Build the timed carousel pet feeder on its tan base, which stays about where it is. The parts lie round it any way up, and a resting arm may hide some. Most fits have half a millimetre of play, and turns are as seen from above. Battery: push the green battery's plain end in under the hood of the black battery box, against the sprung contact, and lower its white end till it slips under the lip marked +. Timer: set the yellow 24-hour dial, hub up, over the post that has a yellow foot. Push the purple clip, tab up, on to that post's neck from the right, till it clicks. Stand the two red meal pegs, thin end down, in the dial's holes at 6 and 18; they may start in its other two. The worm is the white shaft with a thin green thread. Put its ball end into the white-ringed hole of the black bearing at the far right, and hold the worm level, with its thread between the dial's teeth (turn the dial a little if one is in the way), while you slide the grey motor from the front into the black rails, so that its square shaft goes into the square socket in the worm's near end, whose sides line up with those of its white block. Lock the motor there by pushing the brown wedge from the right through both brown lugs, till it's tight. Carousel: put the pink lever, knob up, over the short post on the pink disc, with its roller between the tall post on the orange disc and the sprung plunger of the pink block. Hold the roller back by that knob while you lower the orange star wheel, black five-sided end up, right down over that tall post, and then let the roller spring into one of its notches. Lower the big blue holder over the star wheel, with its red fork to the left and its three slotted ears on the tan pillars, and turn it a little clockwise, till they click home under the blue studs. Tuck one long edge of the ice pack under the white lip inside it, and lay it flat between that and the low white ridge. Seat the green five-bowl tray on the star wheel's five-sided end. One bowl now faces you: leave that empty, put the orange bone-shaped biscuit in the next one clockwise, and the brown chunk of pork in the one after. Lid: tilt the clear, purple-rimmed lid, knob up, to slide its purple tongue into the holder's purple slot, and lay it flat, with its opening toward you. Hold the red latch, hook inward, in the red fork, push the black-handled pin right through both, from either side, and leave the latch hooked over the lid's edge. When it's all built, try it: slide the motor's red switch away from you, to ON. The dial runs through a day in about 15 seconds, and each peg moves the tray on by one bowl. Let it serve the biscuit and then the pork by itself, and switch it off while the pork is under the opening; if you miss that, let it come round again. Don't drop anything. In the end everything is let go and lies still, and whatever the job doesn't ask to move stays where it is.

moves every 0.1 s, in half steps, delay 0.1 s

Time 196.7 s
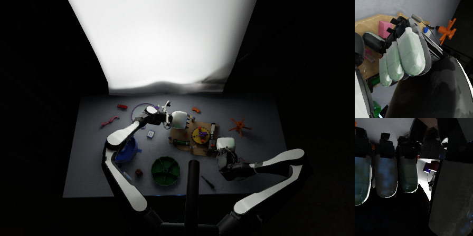C565 R557791336452587511476499403021 L500794379504600500600496496000

R509502498 L488522489498502508500
R509500498 L488522489498502508500
R509500498 L488522489498502508500
R509500498 L488522489498502508500
R509502498 L488522489498502508500
R509502498 L488522489498502506500
R506500500 L488522489498502506500
R506500500 L488522489498502508500
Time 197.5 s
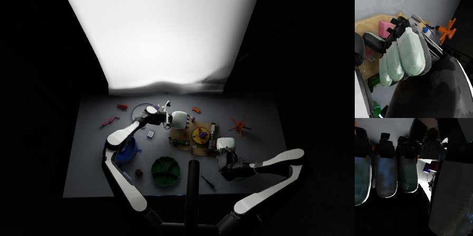C565 R557791336452587511476499403021 L500794379504600500600496496000

R504500499 L488522489498500508500
R504500499 L488522489498500508500
R506500500 L486522490500502508500
R504500499 L486522490500502508500
R504500499 L486522490498502508500
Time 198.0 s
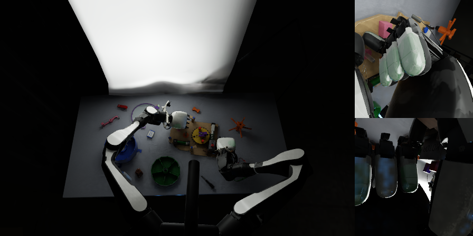C565 R558791336453587511476499403021 L500794379504600500600496496000

R504500499 L486522490498502508500
R504500499 L488522489498502506500
R504502499 L488522489498502506500
R504500499 L488522489498502508500
L488522489498502508500
L488522489498502508500
R502472499 L492498492498502508500
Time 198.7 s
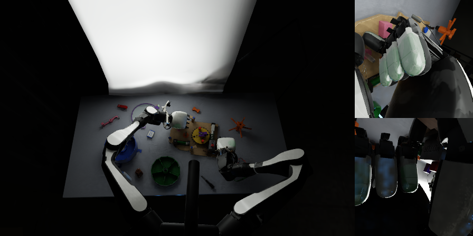C565 R558791336453588511475499403021 L500794379504600500600496496000

R502444499 L495472495498502508500
R525430492499522510505 L498450499
R550432484499544520505 L506430510
R587444469497562520516 L537428508515508491500
R609452456495570517516 L565434503524520486500
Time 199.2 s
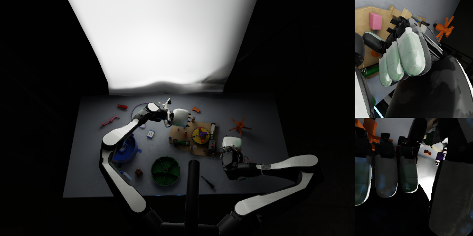C565 R563781332448584517458493409023 L501786379500600500600500494000

R615464447493570513519 L602448488527526482514
R613468447494568509514 L627458480529528483508
R590476457495554505511 L644470470527528484520
R571482467497540503508 L651474469526528486518
R539488485499520502506 L649478469528526489529
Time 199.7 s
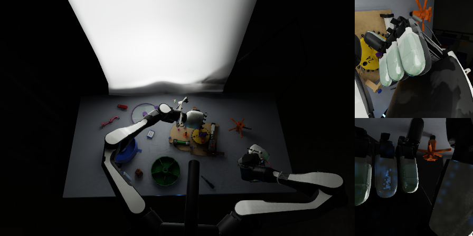C565 R586774321455579541418482446037 L529774377516595526595492470011

R517494492498506499506 L649478469528524489523
R505498497501502498505 L649480469530524489527
R501500498500500500505 L648482471532522490520
R501500498500500500505 L637488474529518493514
R501500498500500500505 L628494476526516494509
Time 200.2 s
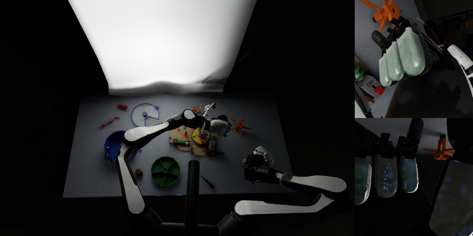C565 R588773320456579542416481448038 L559770372529585544588494453035

R502500499500500500505 L599500485523510498507
R501500498500500500505 L575506489517506498505
R502500499500500500505 L541504494510504501505
R501500498498500499505 L515502500
R501500498498500499505
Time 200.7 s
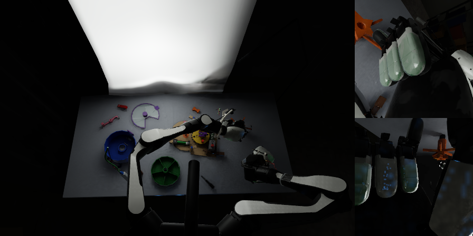C565 R588773319456580542417481448038 L577770369535577553584500446039

R502500501500500500505 L499502504
R502500501500500500505
R500500500500500500505
R500500500500500500505
R501500498501500498505
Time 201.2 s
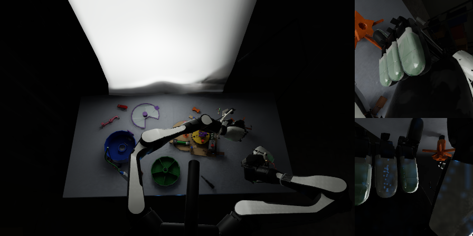C565 R588773319456579541417481448038 L577770369534577554584500446040

L514510502
L525518498
L530520495
L529520491
L518512494
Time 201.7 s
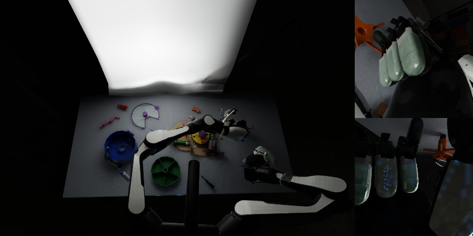C565 R588773320456580542416482448038 L581772370534576555585501447040

L511512499
L506514502
L503516505
L505516503
L505516503
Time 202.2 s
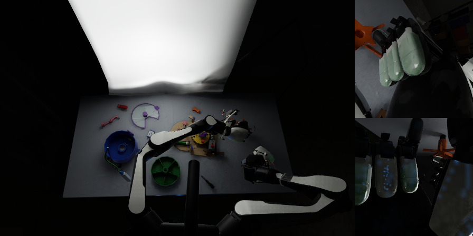C565 R588773319457580542416482448038 L583775371534576555585501447040

L505514503
L504510501498498499495
L502506499498498499495
hold
hold
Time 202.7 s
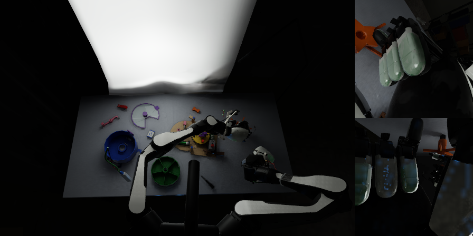C565 R588773319457580542416482448038 L584777371534577554585500447040

hold
hold
L500500500500500500488
L500500500500500500488
L500500500500500500492
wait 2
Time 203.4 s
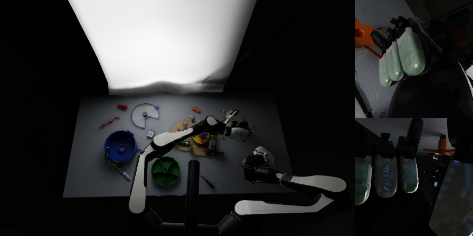C565 R588773319457580542416482448038 L584777371534577554585500447028

hold
hold
L500500500500500500483
L500500500500500500483
L500500500500500500487
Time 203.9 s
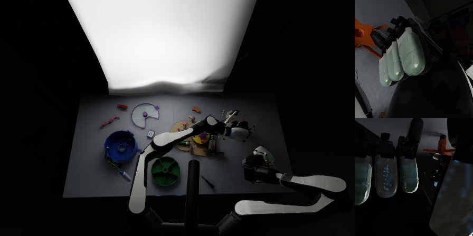C565 R588773319456580542416482448038 L584777371534577554585500447027

L500500500500500500487
L500500500500500500487
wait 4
L500476500
L500452500
L495442503489496495490
L491440510475488491490
L481454518461480490490
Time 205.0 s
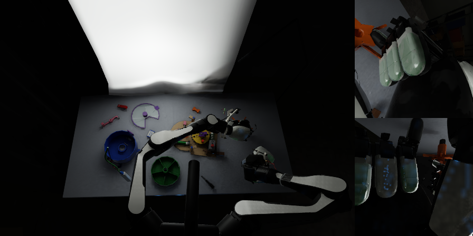C565 R588773319456580542416482448038 L583770370533582547587494451027

L476460521457478491490
L470464521455478490490
L469464523455478488490
R492496529514504510500 L465468524454476488490
R481490555530508518500 L462470525454476488490
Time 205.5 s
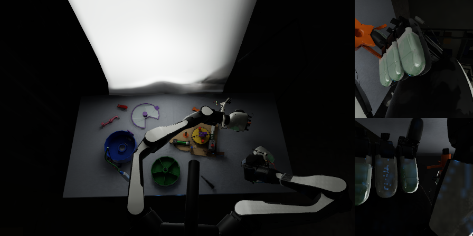C565 R587773321455577546416481449038 L577764373533593516593471476027

R475484580543508526505 L460470527454476488490
R473482594548508531505 L459470529454476488490
R474482601549506534507 L457470528454476488490
R474482599547506535507 L457470528454476488490
R476486591543502534507 L457472528455476488490
